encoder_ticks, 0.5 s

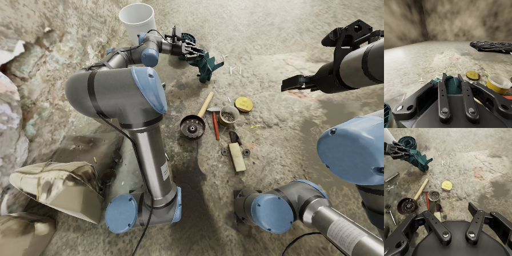R joints -72 -54 -113 -77 81 15, 376 -323 401, 45 -3 -89, -2 -100 2, 88. L joints -82 -132 -74 -73 16 99, 766 -32 221, 8 -96 -27, -100 -8 0, 34. Camera 77 14 769, 40 0 -92, 0 -100 0
1224,1428,761,1174,2969,2224,88,1110,547,1204,1215,2229,3172,34

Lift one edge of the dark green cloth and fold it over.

1224,1428,761,1174,2969,2224,88,1134,554,1182,1178,2242,3227,0
